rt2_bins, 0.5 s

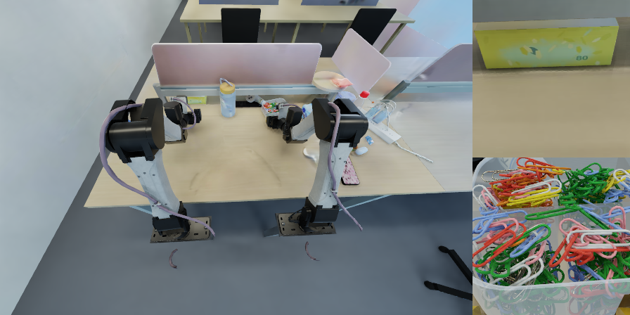R 548 -209 24, 91 18 -37, 19 -98 -2, 56. L 540 263 84, 95 0 -30, 0 -100 0, 93. Camera -52 43 586, 52 -4 -86, -4 -100 2

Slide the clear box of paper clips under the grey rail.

0 182 144 127 131 113 84 99 128 128 128 128 128 128 1
